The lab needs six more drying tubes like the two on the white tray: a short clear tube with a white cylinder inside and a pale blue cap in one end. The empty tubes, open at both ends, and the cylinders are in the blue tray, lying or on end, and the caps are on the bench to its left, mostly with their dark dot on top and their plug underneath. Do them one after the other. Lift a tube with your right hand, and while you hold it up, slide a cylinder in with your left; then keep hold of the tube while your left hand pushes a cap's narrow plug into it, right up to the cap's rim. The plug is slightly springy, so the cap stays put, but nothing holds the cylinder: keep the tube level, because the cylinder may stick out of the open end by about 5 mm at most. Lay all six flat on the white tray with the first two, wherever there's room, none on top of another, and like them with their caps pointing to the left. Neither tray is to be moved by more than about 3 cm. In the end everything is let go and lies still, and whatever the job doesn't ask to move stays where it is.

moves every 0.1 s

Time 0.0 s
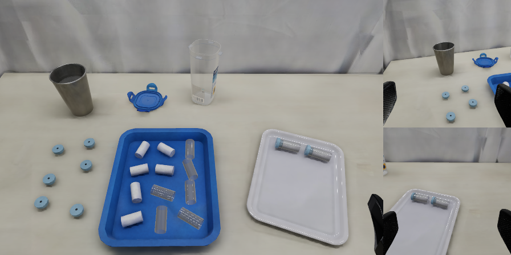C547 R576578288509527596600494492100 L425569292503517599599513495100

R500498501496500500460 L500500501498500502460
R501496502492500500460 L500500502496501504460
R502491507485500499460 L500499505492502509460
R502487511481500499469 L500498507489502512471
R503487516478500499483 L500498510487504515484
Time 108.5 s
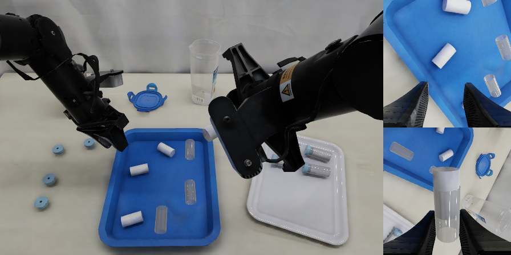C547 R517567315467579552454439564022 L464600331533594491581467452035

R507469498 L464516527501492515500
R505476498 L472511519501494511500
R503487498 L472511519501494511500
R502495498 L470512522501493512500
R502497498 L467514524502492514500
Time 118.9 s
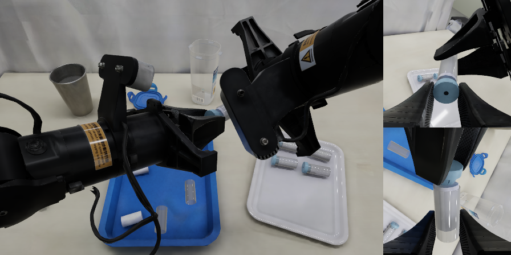C547 R518560315466579551454438564022 L509557306579527555561466429024

L502501504
L501503504
L501504503500500503490
L500501503503501504490
L499499502505502506490
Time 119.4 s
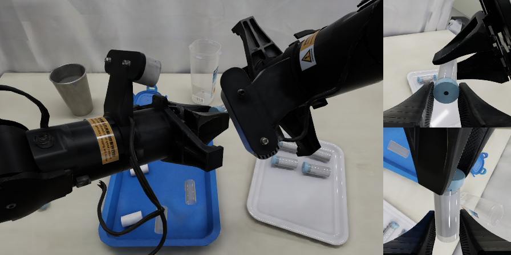C547 R518560315466579551454438564022 L510557306579528555562467429024

L499497502508503505490
L499496502510503504490
L500496502514502499490
L501496502517502494490
L502498503519501489490
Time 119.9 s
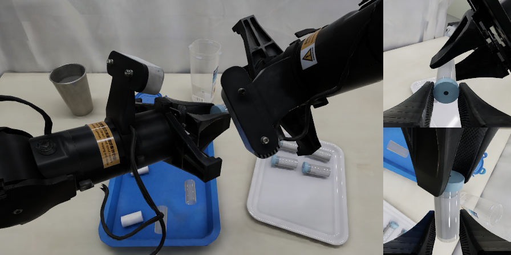C547 R518559315466579552454438564022 L511557307581519556559480422024

L502500503519500487490
L501499502514500490490
L501500502508500493490
R499501499 L502502502504500496490
R499501499 L501501502502500498490
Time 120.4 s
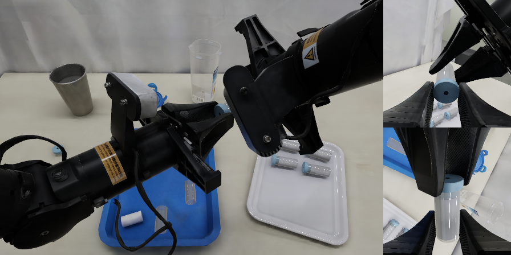C547 R519559315467579552454438564022 L512557308582501557556485419024

R498501498
R497501498
R497501498
R497501498
R497501498
R498501498
R498501499
R498500499
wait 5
L500500500500500500517
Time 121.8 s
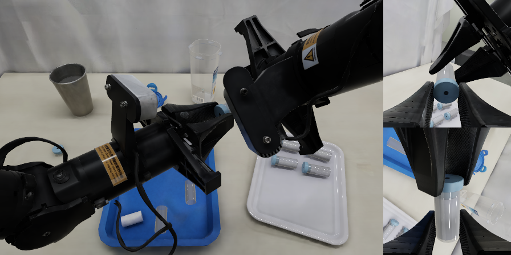C547 R519559315467579552454438564022 L512558308582501557556485419025

L500500500500500500517
L500500500500500500513
R508500506
R510500507502503499490
R508500506502502499490
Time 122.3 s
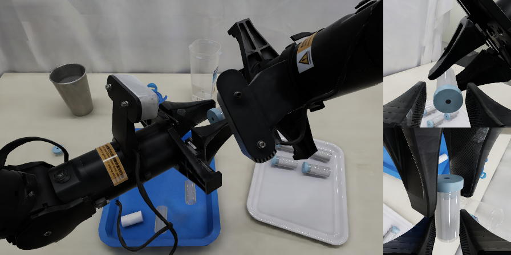C547 R517560314464579550454438564022 L512558308582501557556485419040

R506500505
R504499503 L494500495
R502499502 L487500491
R505503501499502499490 L477501486500499501500
R509508501497503499490 L469501484501499502500
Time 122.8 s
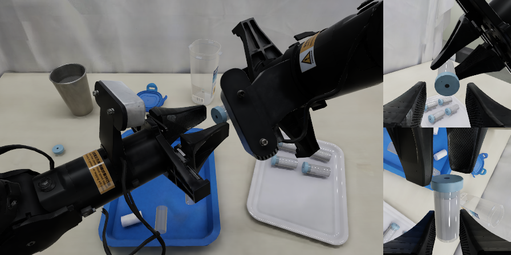C547 R519560315466579551455438565022 L508558306582502557557485419040

R518518501494507499490 L472507495503497508496
R525526501490511499490 L477513507504495514500
R530531500488513498490 L481518516504494519500
R530532500487514499490 L481522520503493522500
R521525498489510499490 L486516515502495516500
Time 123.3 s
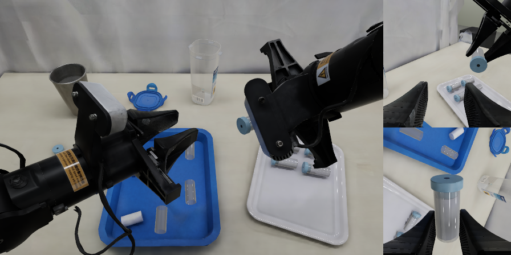C547 R530569316475584548464446576022 L499565310576515563564502423036

R520527497488510499490 L485514515502496516500
R523530498487511499490 L483514517502495518500
R519526497489509499490 L486511513501496514500
R521528497488510499490 L484512513501497516500
R524531497487511499490 L479514515500496517500
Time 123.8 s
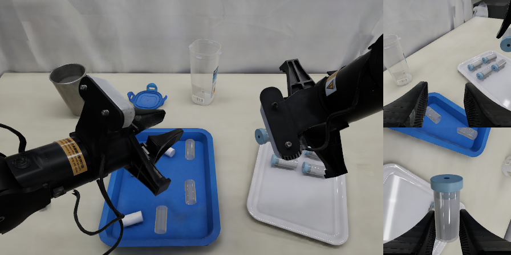C547 R539578317483590541475456586022 L493571316568530567565518427036

R518526497488509499490 L483510512500496514500
R520528496487510499490 L480511511500497516500
R523530496487511499490 L476513513500497518500
R519525496489509499490 L480509510499497514500
R520527495488510499490 L478511508498498516500
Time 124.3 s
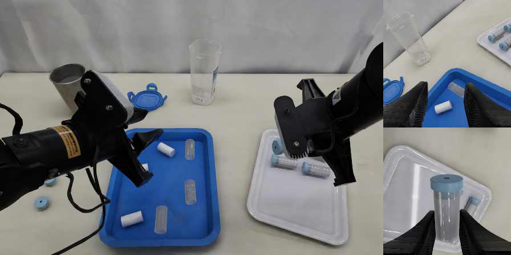C547 R548587318490594531486468594022 L485577322556544570562533429036

R523530496487511500490 L473512509498498518500
R518525496488509500490 L478509507498498514500
R520527495488510500490 L475510506497499516500
R523529495487511499490 L471511506497499518500
R518524495489509499490 L476508504497499514500
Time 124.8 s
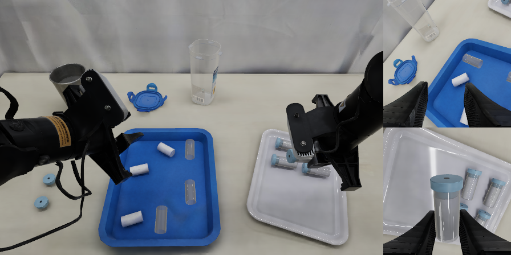C547 R558597318494598520500480598022 L475582325544558569554544428036

R519526495488510499490 L473508502496499515500
R523528497487511499490 L468509502495499518500
R518522497490509500490 L474506502496499514500
R519523498490509500490 L470507499494500515500
R522526499489511499490 L466507498492501516500
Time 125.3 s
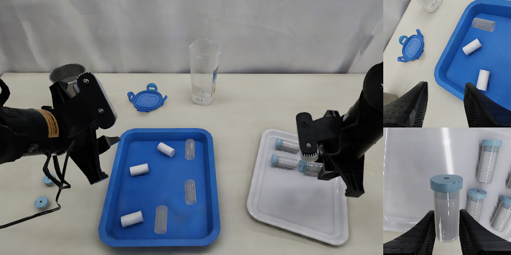C547 R566607318497600508513492599022 L464586326529570566543552426036

R517520499491508499490 L474505496493501512500
R512522499492507500490 L473506493491501513500
R510525499493505500490 L467506491490501515500
R507527499495503500490 L462505489488502517500
R504523499497502500490 L464504487489503516500
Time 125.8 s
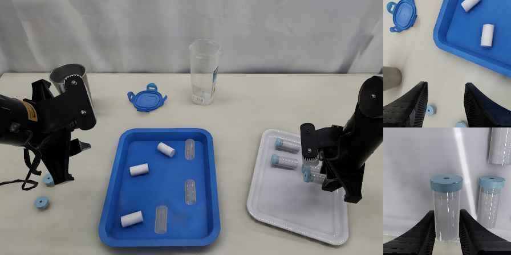C547 R571616317498600499522501598022 L450589325515582555530549419036

R501519499 L470503487490503513500
R500514497 L481501490493501508500
R500511496 L485500490494501506500
R500508496 L486499491494501505500
R500508496 L486499490494501505500
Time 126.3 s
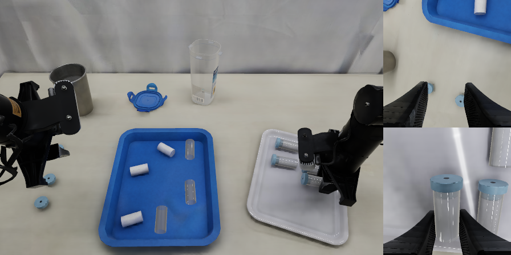C547 R571620318498600500522500598022 L443590322507587548523545414036

R500507495 L488499491495501505500
R500507495 L490499491496500504500
R500507495 L490498492496500504500
R500507495 L490498492496500504500
R500507495 L490498492496500503500
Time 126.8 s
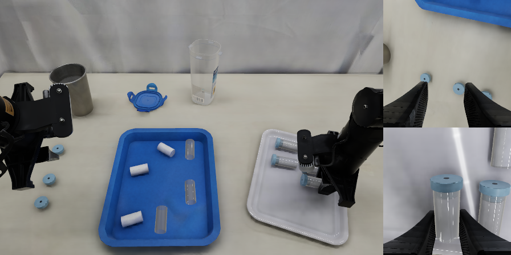C547 R571621318498600500522500598022 L439590320503590543519542411036

R499506495 L493498493497500502500
R500505495 L495498495
R500504495 L498498496
R500504495 L499498496
R500504495 L499498496
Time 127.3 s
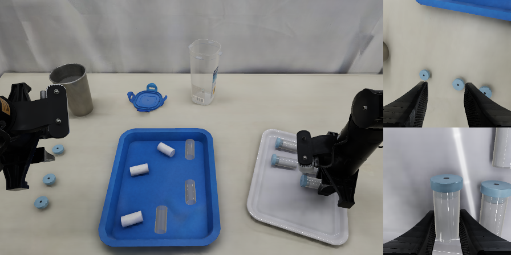C547 R571622318498600500522501598022 L438590320501591542518541410036

R500504496 L499498496
R500502497 L499498496
R500501498 L499499498
L500499499
hold
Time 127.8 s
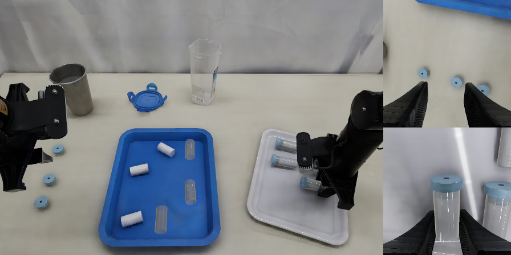C547 R571622317498600499522502598022 L437589319501591541518540410036

hold
R500500500500500500514
R499500499500500500514
R499500500500500500512
hold
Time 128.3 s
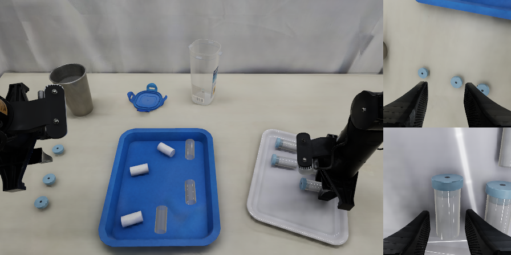C547 R571622317498600499522502597035 L437589319501591541518540410036

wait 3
R500491501
R500483501
R499468502
R498456504501501500500
R488461507501507500500
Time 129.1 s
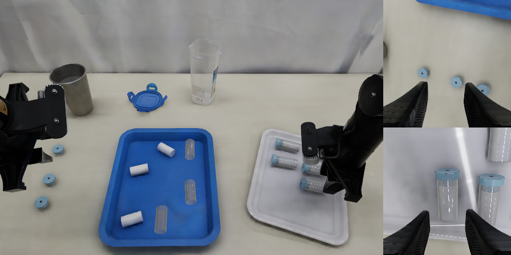C547 R571614318498600498524502597035 L437589319501591541518540410036

R478471508500513500500
R467484510500519500500
R461491512500522500500
R471496509500517500500
R470499507499517500500
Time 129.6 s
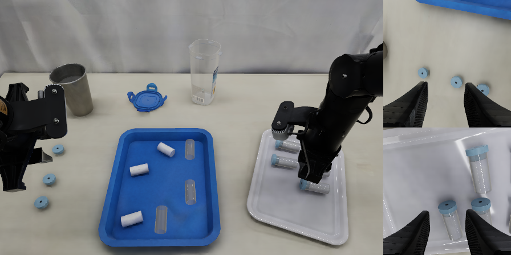C547 R559609321498600498546502589035 L437589319501591541518540410036

R466499506499519499500
R472499506499516499500
R469499504500517500500
R465499503500519500500
R471499503500516500500
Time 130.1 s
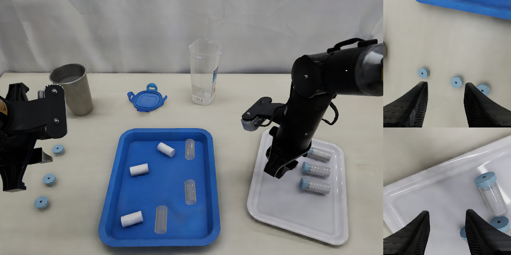C547 R546610323499600497567502574035 L437589319501591541518540410036

R467499502500517500500
R463499500500518500500
R470499500500516499500
R467499498500517499500
R464499496500518499500
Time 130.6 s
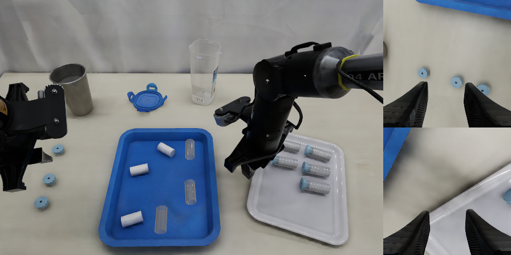C547 R532611322500600497582501557035 L437589319501591541518540410036

R469499497500516500500
R466499494500517500500
R463499493500518500500
R468499493500517500500
R467499491500516500500
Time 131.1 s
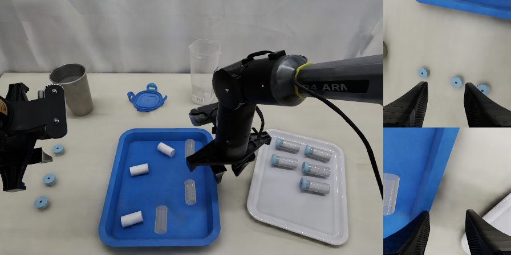C547 R518612319501600497594500535035 L437589319501591541518540410036

R468500490500516500500
R469499490501516500500
R478499493501511500500
R483498494500509500500
R485498495500507499500
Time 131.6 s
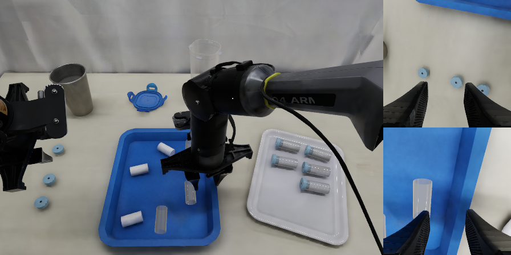C547 R508613316501600497598500518035 L437589319501591541518540410036

R486498495500507499500
R486498495500506500500
R489498496501505500500
R490498497501504500500
R490498497501504500500
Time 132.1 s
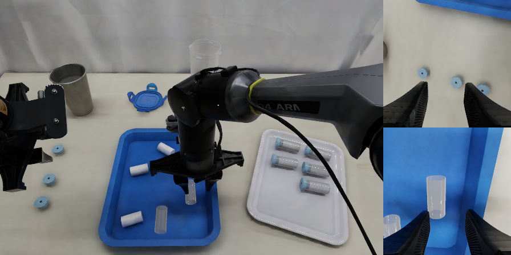C547 R504613314502600497600499510035 L437589319501591541518540410036

R490497497501504500500
R491497498500504500500
R494497499
R497497500
R498497500
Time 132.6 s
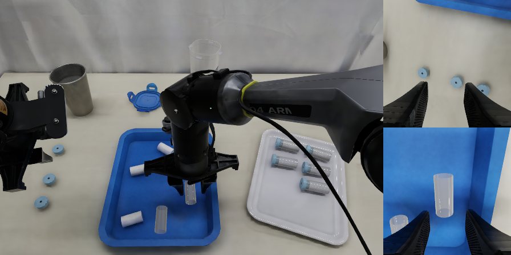C547 R502613313502600497600498506035 L437589319501591541518540410036

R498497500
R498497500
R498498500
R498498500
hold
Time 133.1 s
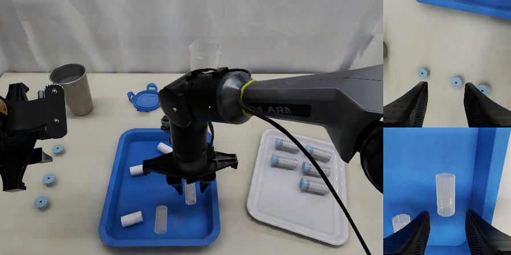C547 R501613313502600497600498506035 L437589319501591541518540410036

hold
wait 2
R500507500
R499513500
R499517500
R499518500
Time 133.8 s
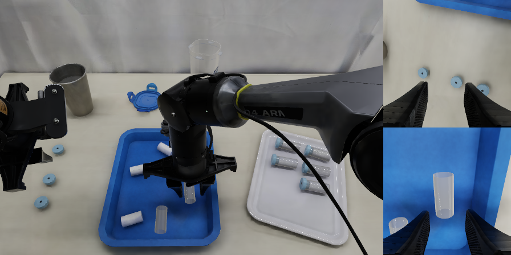C547 R502616313503600496600497506035 L437589319501591541518540410036

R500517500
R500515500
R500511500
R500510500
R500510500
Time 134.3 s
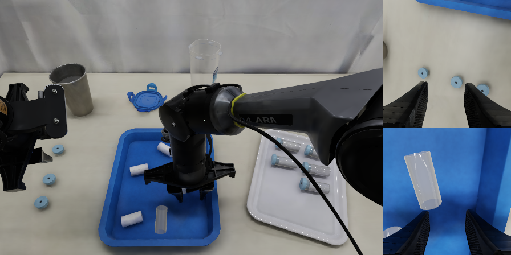C547 R501620313503600496600498506035 L437589319501591541518540410036

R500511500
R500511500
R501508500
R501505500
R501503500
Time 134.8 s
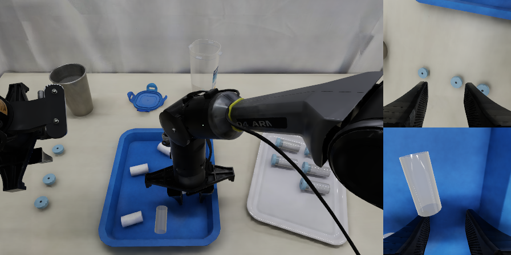C547 R501623312503600496600498506035 L437589319501591541518540410036

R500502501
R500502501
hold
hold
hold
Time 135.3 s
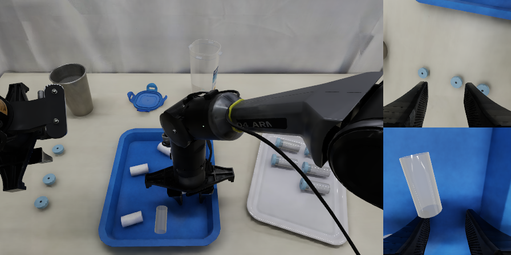C547 R501623312502600497600498506035 L437589319501591541518540410036

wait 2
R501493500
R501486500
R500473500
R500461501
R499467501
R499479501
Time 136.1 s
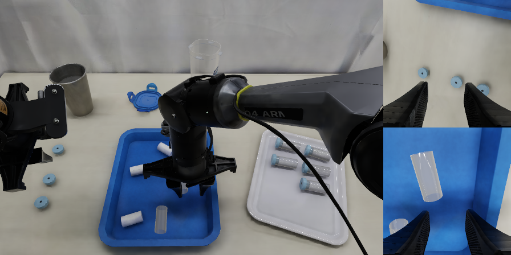C547 R501615313502600497600498505035 L437589319501591541518540410036

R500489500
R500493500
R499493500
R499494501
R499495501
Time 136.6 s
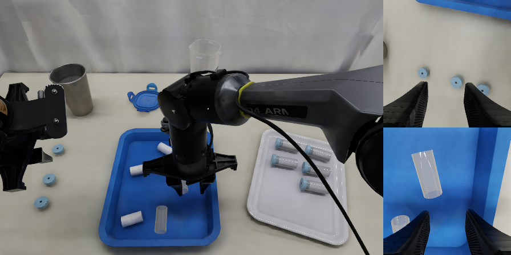C547 R501613313502600497600498505035 L437589319501591541518540410036

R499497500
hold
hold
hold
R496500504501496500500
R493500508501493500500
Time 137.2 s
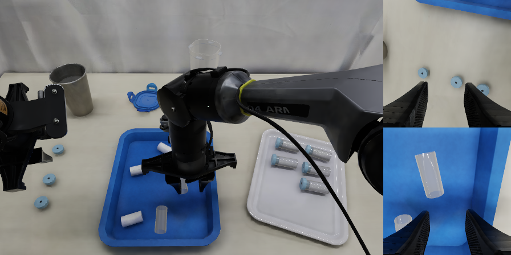C547 R500612314501600498600499507035 L437589319501591541518540410036

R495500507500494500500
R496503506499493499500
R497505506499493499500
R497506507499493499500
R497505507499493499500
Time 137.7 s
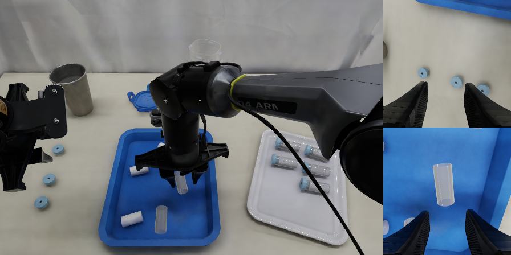C547 R498611317501600499599500517035 L437589319501591541518540410036

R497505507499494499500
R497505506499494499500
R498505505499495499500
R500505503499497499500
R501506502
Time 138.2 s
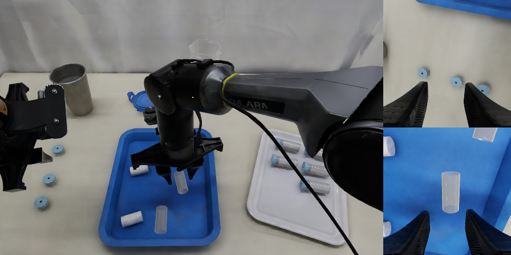C547 R496611319501600499597500524035 L437589319501591541518540410036

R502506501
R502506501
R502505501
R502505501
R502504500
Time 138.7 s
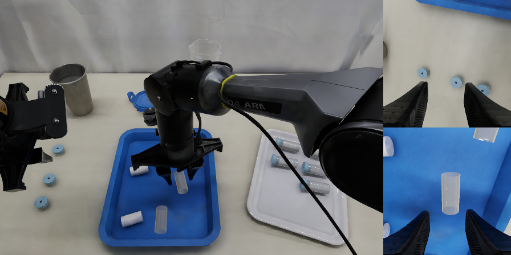C547 R496612319501600498597499524035 L437589319501591541518540410036

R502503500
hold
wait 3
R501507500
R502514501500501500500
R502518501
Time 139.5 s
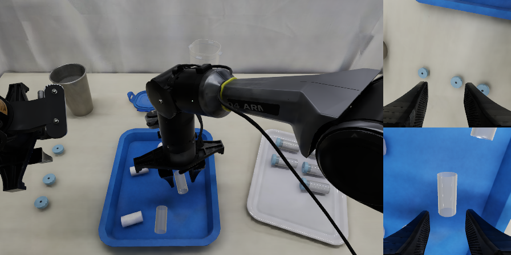C547 R497615318502600497597499524035 L437589319501591541518540410036

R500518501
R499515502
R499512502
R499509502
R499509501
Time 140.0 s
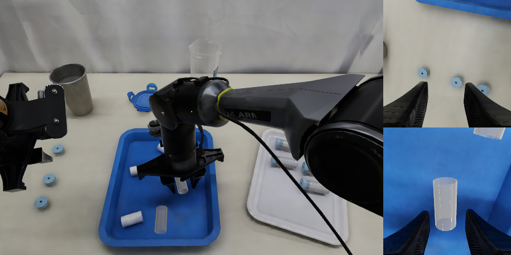C547 R497620318502600497597499523035 L437589319501591541518540410036

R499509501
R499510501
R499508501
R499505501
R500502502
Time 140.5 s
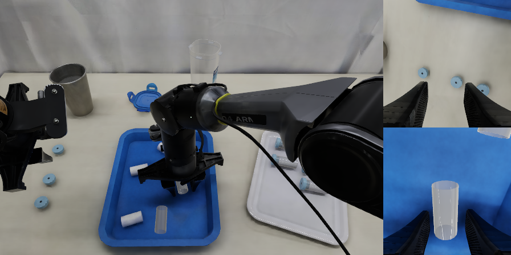C547 R497623318502600497597499523035 L437589319501591541518540410036

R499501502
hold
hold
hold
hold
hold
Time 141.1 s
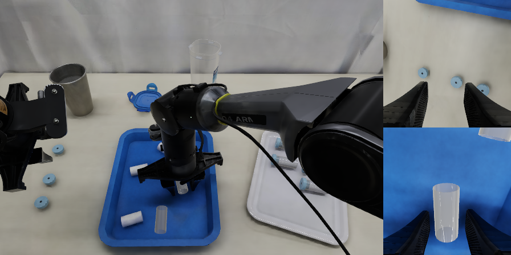C547 R497623319502600497597499523035 L437589319501591541518540410036

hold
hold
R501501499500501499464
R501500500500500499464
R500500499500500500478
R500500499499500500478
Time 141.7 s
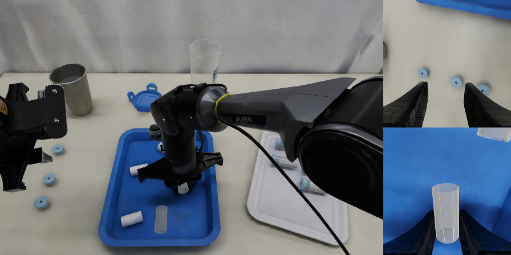C547 R497623319502600497597499523022 L437589319501591541518540410036

R500500499499500500478
R500492500
R500485500
R501476501501496501490
R502468502503491502490
R503467505506485504490
R505472505507480504490
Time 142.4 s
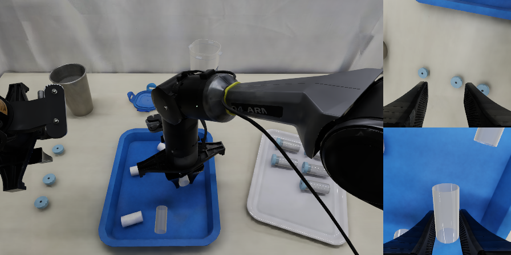C547 R498615319500600500595500532022 L437589319501591541518540410036

R507478504508477503490
R507481505508476503490
R506481506509476503490 L504503501499501499494
R506480506510476503490 L508505501498501497494
R506480505510476503490 L518511504496502494500
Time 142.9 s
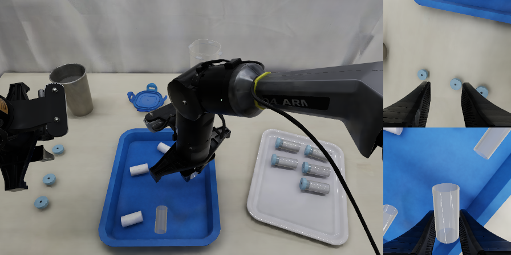C547 R502609320496600509579498561022 L439589319503591540519539410031

R506481505511476503490 L526518506494504492500
R506481505511477502490 L533524508494504490500
R507481504511477501490 L537526509494505488500
R507481504511477501490 L539526510494503488500
R507481503512476501490 L539527511494503488500
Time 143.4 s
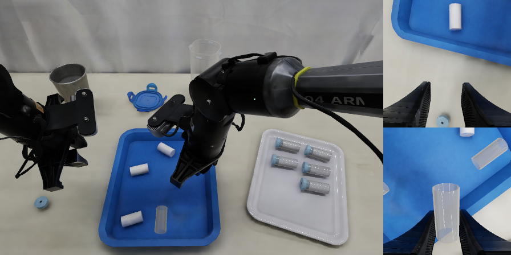C547 R505603320490598518555490583022 L452598321518593531521527406031

R506481503512476500490 L538528512495501488500
R506481502512477500490 L536529512495501488500
R506481502513477499490 L534530513496499489500
R507482502513477499490 L533531513496498490500
R507482501513478499490 L522522509498499494500
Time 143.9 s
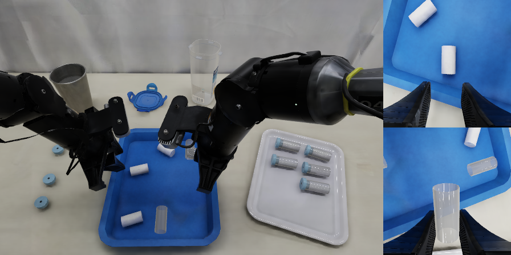C547 R509599320484595527529478593022 L465608326532591525526517405031

R507482501513478498490 L511513504499500497500
R507483500513478498490 L504506501
R507483500514478497490 L501504500
R507483499514478497490 L500505500
R507483499514479497490 L500505500
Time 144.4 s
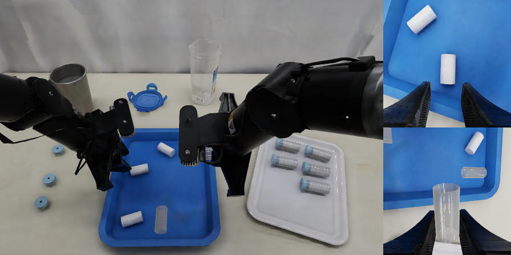C547 R513593319478590536495462592022 L467610327535590525527516405031

R507483498515479496490 L500504500
R507484498515479496490 L500502500
R504487500511486498490
R503488500510488498490
R503488500509489498490
